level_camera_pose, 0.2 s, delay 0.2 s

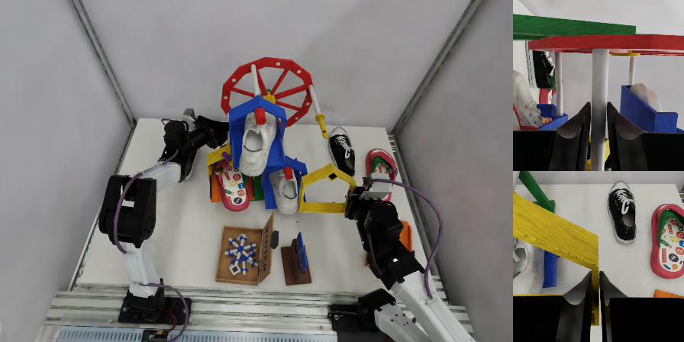R 294 703 413, 1 19 98, 100 0 -1, 5. L -63 681 640, 73 -1 68, -4 -100 3, 14. Camera 931, 2 82 57, 100 -3 0
R574676353501519598600500499005 L484670410573499568496400503014

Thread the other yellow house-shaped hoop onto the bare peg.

R570660361490485598599500510000 L485670410573498568496400502000
